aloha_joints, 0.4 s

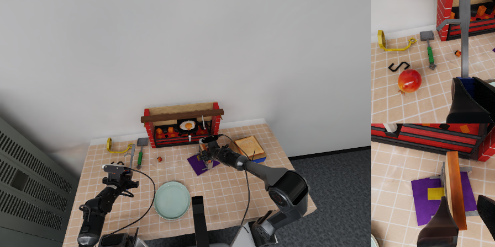R joints 31 91 -53 -27 26 39, 354 -127 131, 59 13 -80, 24 -97 2, 43. L joints -1 44 -30 -20 31 23, 241 254 212, 76 -18 -62, -24 -97 0, 18. Camera -121 14 939, 65 -4 -76, -10 -99 -3
[-0.011, 0.762, -0.523, -0.342, 0.545, 0.407, 0.19, 0.541, 1.597, -0.928, -0.469, 0.445, 0.689, 0.45]

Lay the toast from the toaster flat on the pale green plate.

[-0.008, 0.759, -0.522, -0.345, 0.545, 0.413, 0.00, 0.542, 1.653, -0.931, -0.552, 0.389, 0.764, 0.44]
